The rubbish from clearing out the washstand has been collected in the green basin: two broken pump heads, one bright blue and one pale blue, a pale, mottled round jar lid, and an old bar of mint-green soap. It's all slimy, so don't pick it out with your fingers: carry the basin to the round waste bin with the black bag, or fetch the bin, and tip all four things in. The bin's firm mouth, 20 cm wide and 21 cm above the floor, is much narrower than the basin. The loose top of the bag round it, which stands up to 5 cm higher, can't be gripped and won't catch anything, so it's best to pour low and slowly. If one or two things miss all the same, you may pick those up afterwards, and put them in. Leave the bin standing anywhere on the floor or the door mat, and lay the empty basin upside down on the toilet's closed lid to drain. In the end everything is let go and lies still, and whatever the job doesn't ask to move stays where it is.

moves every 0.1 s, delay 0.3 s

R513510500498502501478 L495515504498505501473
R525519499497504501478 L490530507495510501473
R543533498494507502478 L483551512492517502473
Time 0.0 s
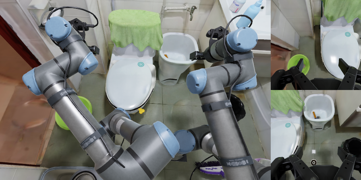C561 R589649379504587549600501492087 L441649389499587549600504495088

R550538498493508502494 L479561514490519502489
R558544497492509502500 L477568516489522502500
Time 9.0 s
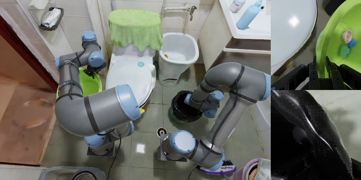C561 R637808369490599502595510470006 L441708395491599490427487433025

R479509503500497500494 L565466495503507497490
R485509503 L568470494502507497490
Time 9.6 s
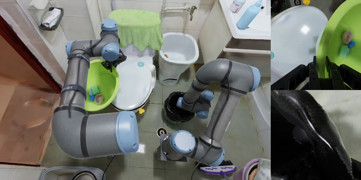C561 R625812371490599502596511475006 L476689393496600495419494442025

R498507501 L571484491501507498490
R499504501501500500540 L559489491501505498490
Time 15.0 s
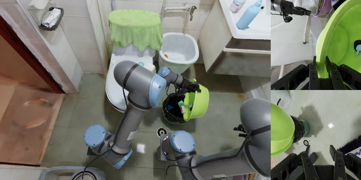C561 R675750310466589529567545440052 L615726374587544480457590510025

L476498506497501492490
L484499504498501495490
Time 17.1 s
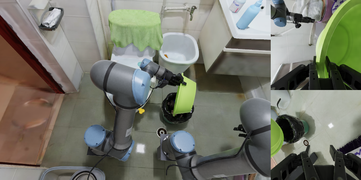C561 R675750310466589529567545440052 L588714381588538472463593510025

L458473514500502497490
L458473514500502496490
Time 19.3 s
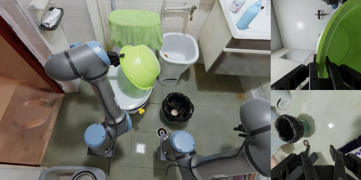C561 R675750310466589529567545440052 L487679411595469505531595502024

L469538497499500508511
L472541497499500510505
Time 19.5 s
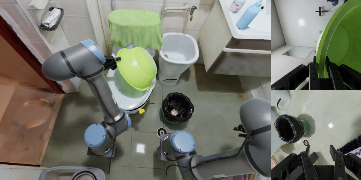C561 R675750310466589529567545440052 L481688409593465510535594504024

L477545498499500512505
L480546498499500513508
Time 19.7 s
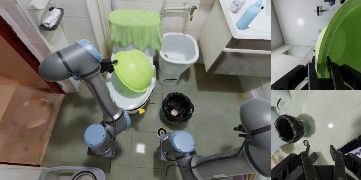C561 R675750310466589529567545440052 L477693409594469510531595504034

L483546498499500512516
L483545498499500512509
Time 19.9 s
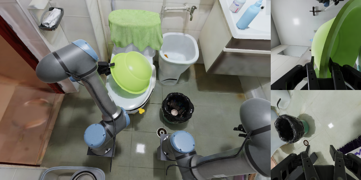C561 R675750310466589529567545440052 L472701408596475510525597503036

L485540498499500514514
L487534498499500515507
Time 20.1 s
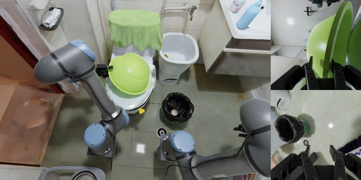C561 R675750310466589529567545440052 L467711408598485511515599501044

L491525499499500516511
L493519499499500516506
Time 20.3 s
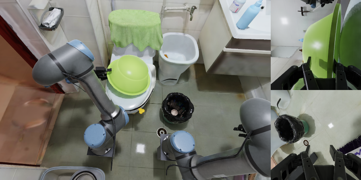C561 R675750310466589529567545440052 L465717408599491511509600501052

L494514499499500517510
L494512498499500517506
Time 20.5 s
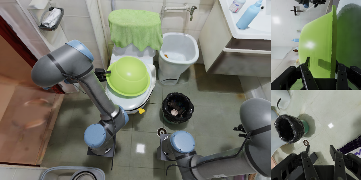C561 R675750310466589529567545440052 L463723408599500511500600500058

L494509499499500517510
L495507499499500517506
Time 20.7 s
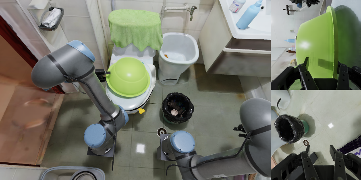C561 R675750310466589529567545440052 L462727407598513511487599498064

L496504499499501517511
L498502498498501517506
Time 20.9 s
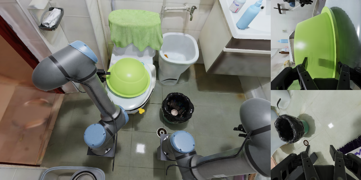C561 R675750310466589529567545440052 L460729407596524511476597497069

L497500499498501517510
L497499499499500517505
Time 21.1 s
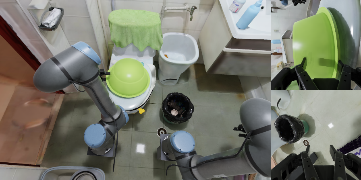C561 R675750310466589529567545440052 L460730407594531511469595497074

L494496499499500517508
L493492498499500516500
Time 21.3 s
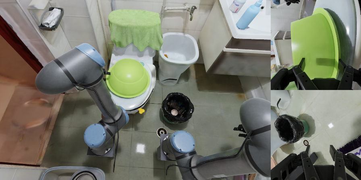C561 R675750310466589529567545440052 L459730407590541510459591495080

L495494499499500510500
L499497499500501504500
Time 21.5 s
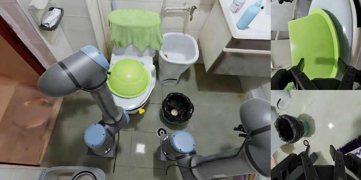C561 R675750310466589529567545440052 L458730407586551510449586494084

hold
hold
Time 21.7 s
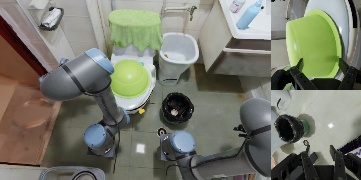C561 R675750310466589529567545440052 L457728407579560509440580493088

hold
hold
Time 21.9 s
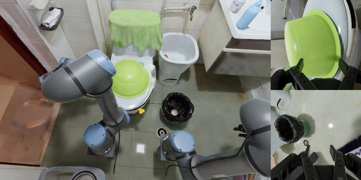C561 R675750310466589529567545440052 L457728407579560509440580493088

L491492499
L482484499
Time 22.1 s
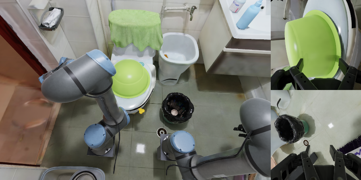C561 R675750310466589529567545440052 L457728407579560509440580493088

L469468498
L465458497
L463449497
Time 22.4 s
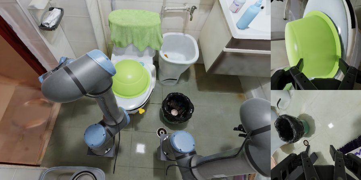C561 R675750310466589529567545440052 L454726406580560508440580494088

L466448498
L474456498
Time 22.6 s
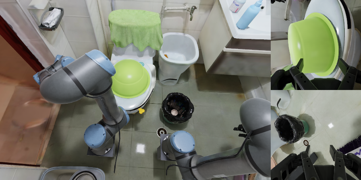C561 R675750310466589529567545440052 L450721406580560508440580493088

L480464499
L490481499
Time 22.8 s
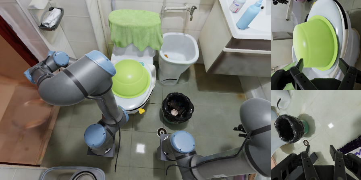C561 R675750310466589529567545440052 L444712405580560508440580493088

L494491500
hold
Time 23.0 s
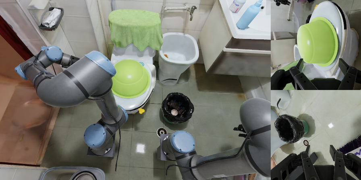C561 R675750310466589529567545440052 L438703405580560508440580494088

hold
hold
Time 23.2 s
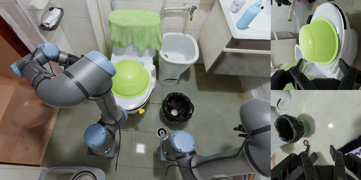C561 R675750310466589529567545440052 L437701405579560508440580494088

hold
hold
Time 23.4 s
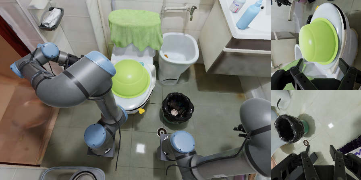C561 R675750310466589529567545440052 L437701405579560508440580494088

hold
hold
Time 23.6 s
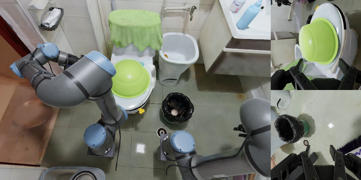C561 R675750310466589529567545440052 L437701405579560508440580494088

hold
hold
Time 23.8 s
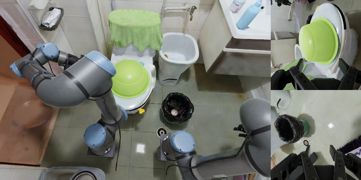C561 R675750310466589529567545440052 L437701405579560509440580494088

hold
hold
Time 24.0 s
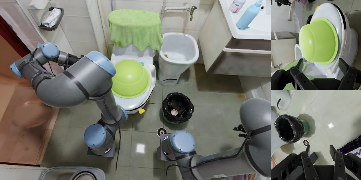C561 R675750310466589529567545440052 L437701405579560509440580494088

hold
hold
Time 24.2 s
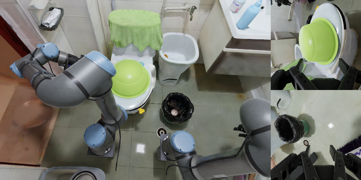C561 R675750310466589529567545440052 L437701405579560509440580494088

hold
hold
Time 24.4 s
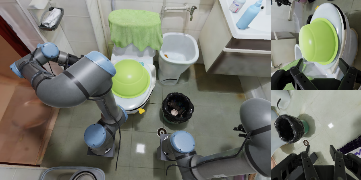C561 R675750310466589529567545440052 L437701405579560509440580494088

done
